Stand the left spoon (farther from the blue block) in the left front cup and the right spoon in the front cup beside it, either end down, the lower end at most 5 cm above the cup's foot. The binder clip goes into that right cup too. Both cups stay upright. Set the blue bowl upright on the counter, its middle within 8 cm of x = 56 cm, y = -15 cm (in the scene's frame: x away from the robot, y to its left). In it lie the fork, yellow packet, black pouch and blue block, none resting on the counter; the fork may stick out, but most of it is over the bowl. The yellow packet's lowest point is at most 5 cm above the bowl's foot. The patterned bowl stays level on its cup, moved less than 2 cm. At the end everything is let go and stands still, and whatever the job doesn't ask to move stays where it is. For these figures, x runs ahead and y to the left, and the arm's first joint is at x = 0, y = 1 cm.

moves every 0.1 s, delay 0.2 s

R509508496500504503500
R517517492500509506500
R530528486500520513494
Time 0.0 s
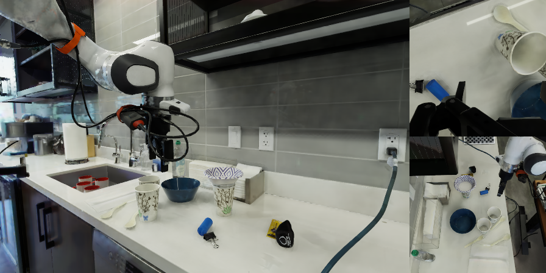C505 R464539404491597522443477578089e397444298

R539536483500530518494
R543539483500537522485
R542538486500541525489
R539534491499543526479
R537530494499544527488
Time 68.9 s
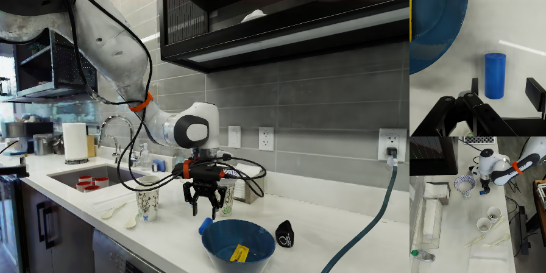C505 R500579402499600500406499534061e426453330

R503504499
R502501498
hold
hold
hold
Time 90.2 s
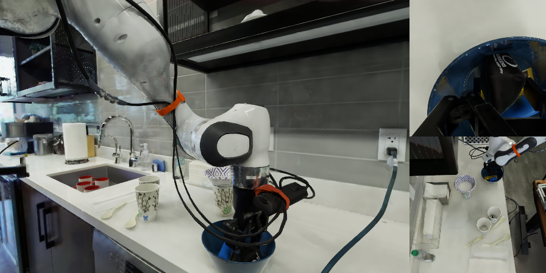C505 R525582362501600500421500438056e434453320

R495460498
R482455500
R469452501
R446464511498501501500
R425479521497503501500
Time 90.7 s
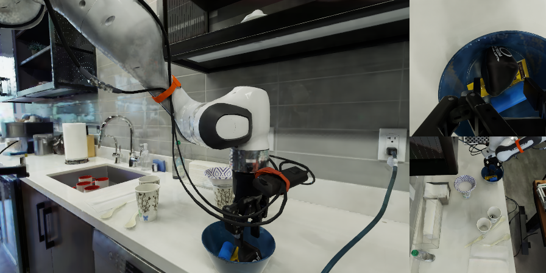C505 R524572363501600501422502438056e428450317

R414495535496505500495
R412505545496505500495
R423508557496506499492
R436508565496507498500
R450504573496509497492
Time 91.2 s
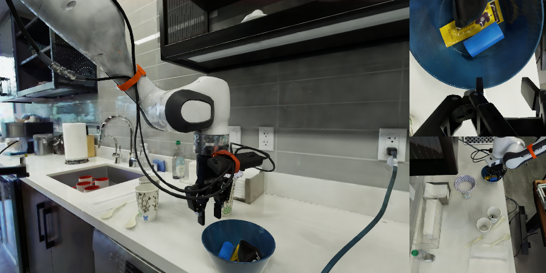C505 R500567376498600501421499439051e416446313

R460501579496510497500
R471498585496511497493
R479497591496511498500
R483495593494513499493
R486494595493514499500
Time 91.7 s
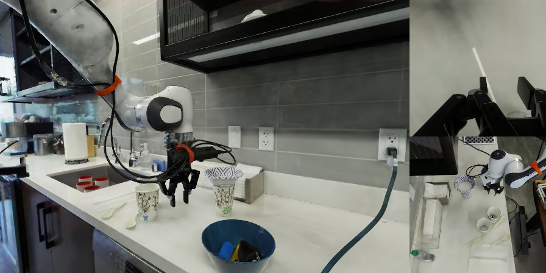C505 R479567405500600500416500445041e415447320

R487493597493516499494
R486493598492517498500
R483496598492520498495
R479498597491522498500
R469507592490526497500
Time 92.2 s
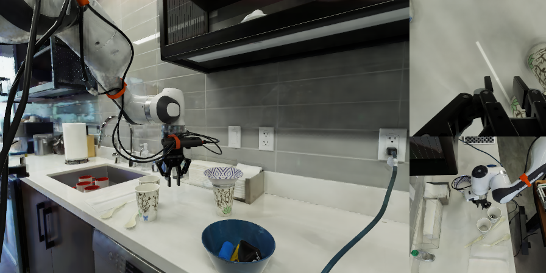C505 R470563438500600496409498458032e423456338

R461515587489529496500
R450530568488531496500
R443542551488531495500
R450547529490527494500
R458546514491523494500
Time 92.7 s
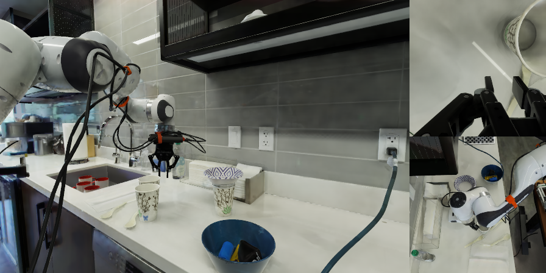C505 R452567467496599488401494487031e425473360

R473535503493517494500
R485524499495513495500
R495514499498509495500
R500510500499507496500
R502506499499505496500
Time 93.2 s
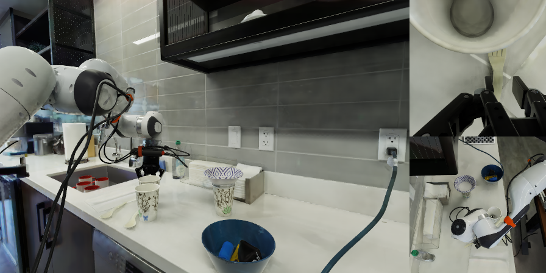C505 R436582471495598480400496508031e421483370

R501504498499504496500
R501503499499504496500
R501502499499504496500
R501502499499504496500
R501502499499503496500
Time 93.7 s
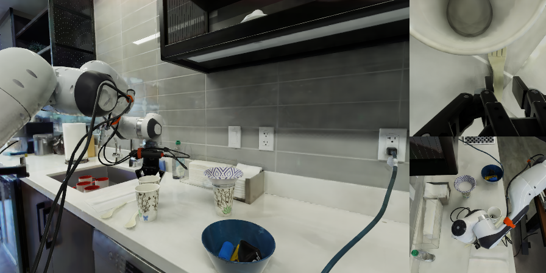C505 R436584471495598480401497510031e421484370

R501501499499502497500
R501501499499501497500
hold
R502500499
R502500499
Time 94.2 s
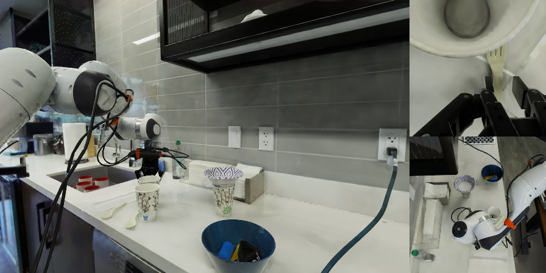C505 R436584471496598480401499513031e420484371

hold
hold
hold
hold
hold
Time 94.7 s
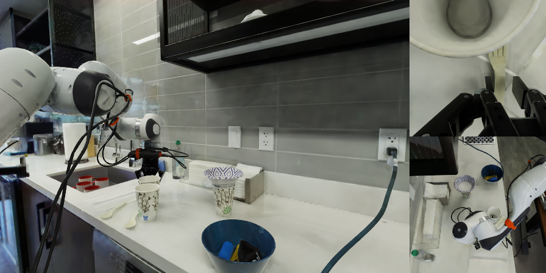C505 R437584471498598479401500513031e420484371

R500504500
R501509500500498501500
R501511501
R502512503
R502510504
R502509504
R502507504
R502507504
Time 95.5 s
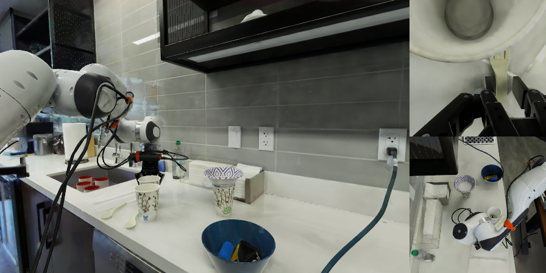C505 R437588471498598478401501512031e420485371

R502507504501498501493
R502507504501498501493
R502506504501498500472
R502506504501498501476
R502507504501498501480
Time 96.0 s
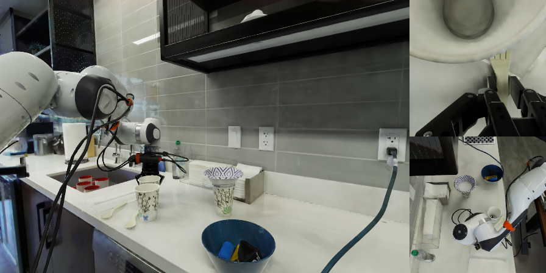C505 R437589471498598478401501512022e420486372

R502507503501498501487
R500498505501498501487
R497489507501498501487
R493479509
R489470511
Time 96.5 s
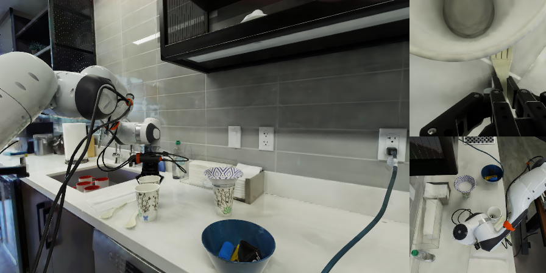C505 R437589471498598479401501512013e420486372

R486467509
R485467507
R489475504
R493484502
R495491500
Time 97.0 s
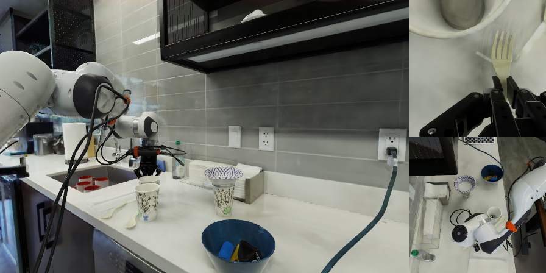C505 R434582474499598480401501511013e418485372

R496494499
R496495499
R496495499
R496495500
R497496501
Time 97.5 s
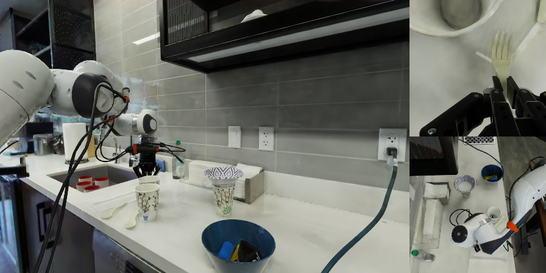C505 R433579475499598480401501510013e418485372

R498498501
hold
hold
hold
R500502500
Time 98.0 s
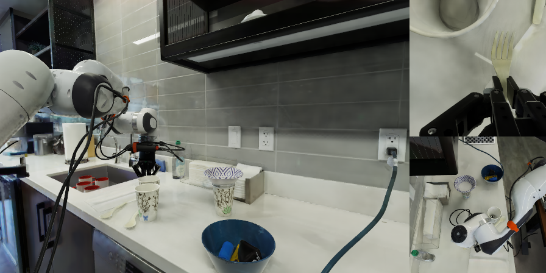C505 R432578475498598479401500510013e418485372

R500502501
R499502501
R499502501
hold
hold
hold
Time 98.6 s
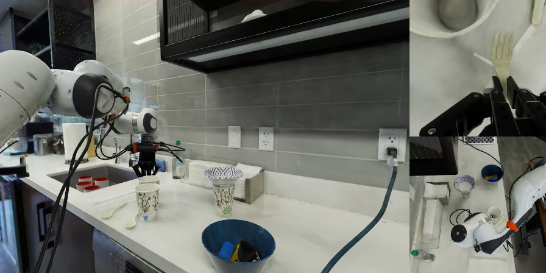C505 R432578474497598479401500511013e418485372

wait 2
R496488503499500500490
R492476506
R487455500497501500490
R485438494496502500490
R495435474494503500490
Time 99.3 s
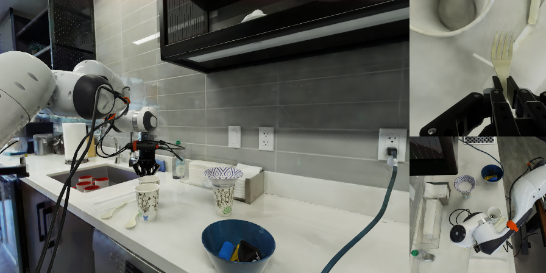C505 R431575475497598478401499511013e418485372

R507436455492504500490
R526450435491505501490
R540463421490505501490
R551480411490505501490
R556490406491504502490
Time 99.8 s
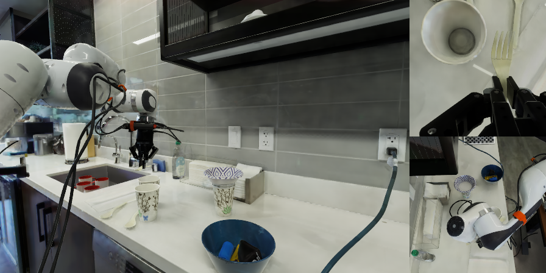C505 R432554466495596471401499514013e417479368

R557498405491503502490
R556502405492502502490
R555505408493501502490
R556507411494501502490
R557508414494500501490
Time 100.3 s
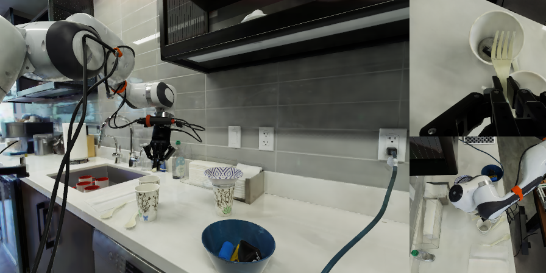C505 R455551438490591460402499521013e423466354

R560509415495500500490
R561509417495499499490
R561509418495499499490
R561508418495499499490
R561508419495499500490
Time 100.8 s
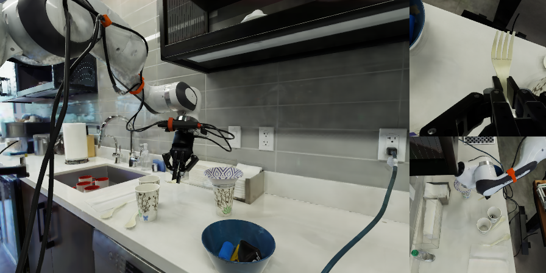C505 R478553409486587453403498526013e428461344

R560507420496499500490
R560506420496499500490
R557505422496499500490
R554504425496499500490
R541508440497498500490
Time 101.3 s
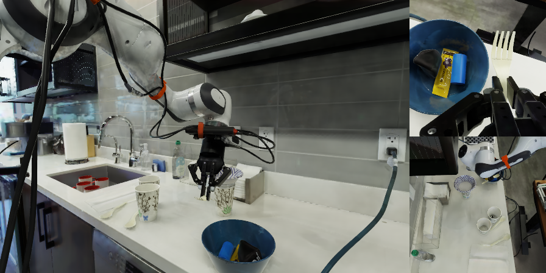C505 R502556381483583447404499529013e434460338

R530513454497497499490
R516524473498496499490
R507534485498496499490
R502534491499496499490
R501531492499497499490
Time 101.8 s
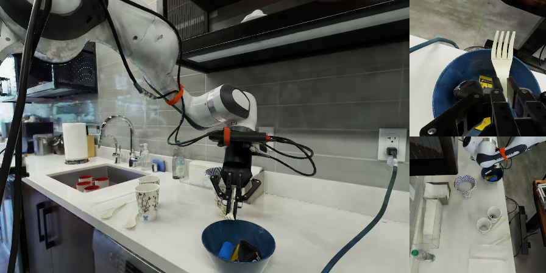C505 R515560363481581445405499531013e438461335

R500523491499497499490
R499517491
R500510491
R500505491
R501502492
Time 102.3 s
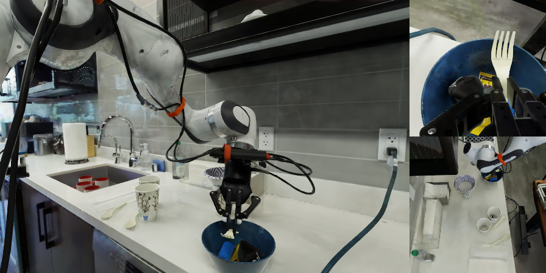C505 R515569363481581444404498529013e440463337

R501501492
R501501492
R501501492
R500501492
R499499493
R498497496
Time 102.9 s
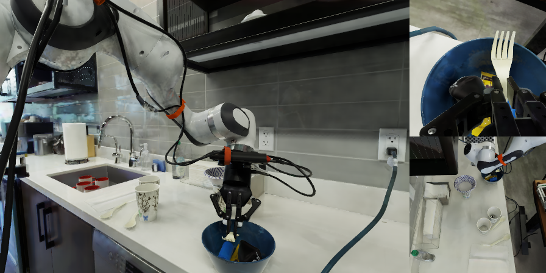C505 R516571362482580443404499528013e440463337

R498496498
R498497500
hold
hold
R500502501
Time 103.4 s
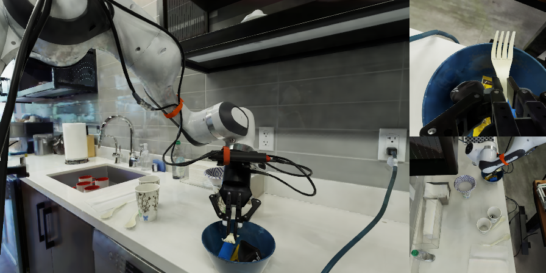C505 R515570361483581444404500528013e439462336

R501502501
R501501501
R502501500
R502501500
R502501500
R501501501
R501501501
R501501501
R501501501
R501501501
R501501501
R502500501
R502500501
R502499501
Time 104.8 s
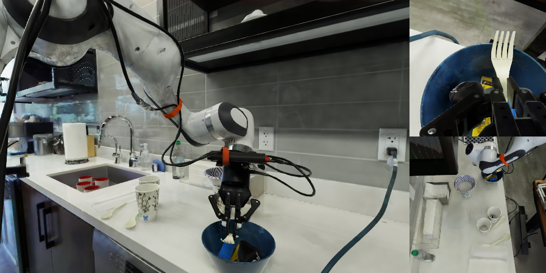C505 R515570361484581443404500528013e439462336

hold
hold
hold
hold
hold
hold
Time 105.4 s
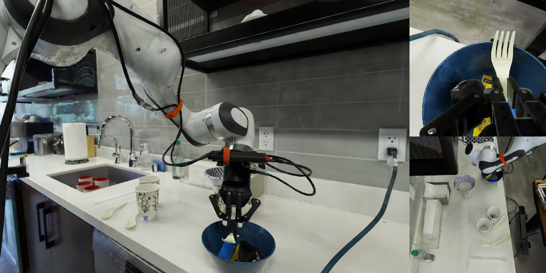C505 R515570361484581443404500528013e439462336

R499500499500500500515
R499500499500500500515
R499500500500500500515
R499500500500500500506
hold
hold
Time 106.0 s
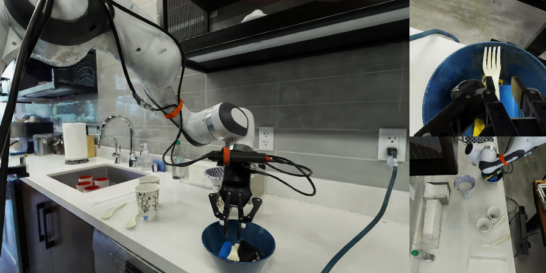C505 R515570361484581443404500528028e439462336

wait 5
R499491500
R499483500
R496474502502500500500
R492467504504499500500
R475472514510497500500
R458480524515495500500
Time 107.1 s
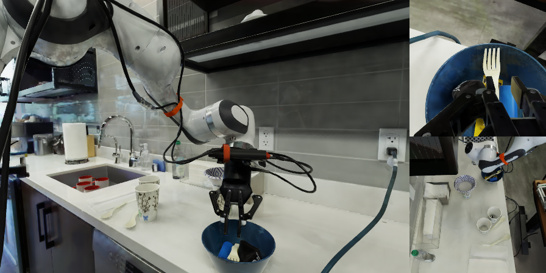C505 R516568361484581444404501528027e438461335

R436494535522492500511
R421504542527490499511
R411511543530489498517
R407513540532489498509
R406516537533489497516
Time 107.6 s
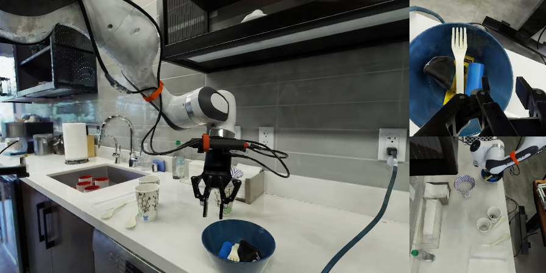C505 R502564374489591459402498521038e428453328

R408517535533489497508
R410518534533489497511
R412519534532489497500
R416520534531490497500
R420521533529490497500
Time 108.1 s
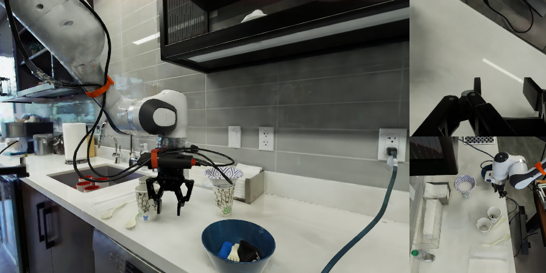C505 R470572394495600496400496508057e411446314

R433520528524491497500
R446518523520493496500
R465515516514495497500
R478513512510496497500
R491512507506497497500
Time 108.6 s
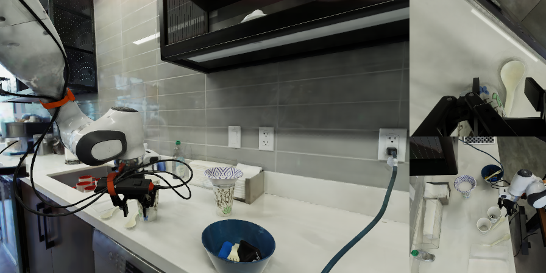C505 R442580408496596527400497497058e405445310

R500511504504498497500
R505508501502499498500
R506505499
R507502500
R506500501
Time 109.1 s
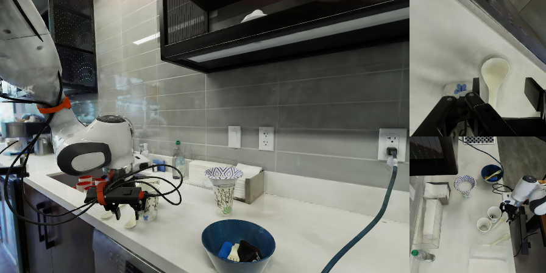C505 R436584410496594533400498494058e405445314

R506499501
R506499501
R505500501
R503500500
hold
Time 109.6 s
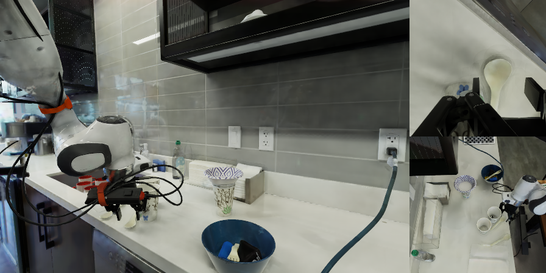C505 R437584410497594533400499494058e406445314

hold
hold
R501505500
R501509500
R501511501
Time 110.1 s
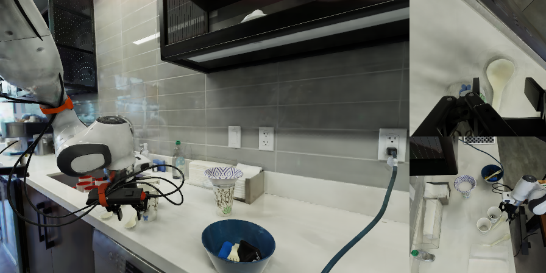C505 R438584410497594534400500493058e406445315

R501512502
R501510503
R502509503
R502507502
R501506502
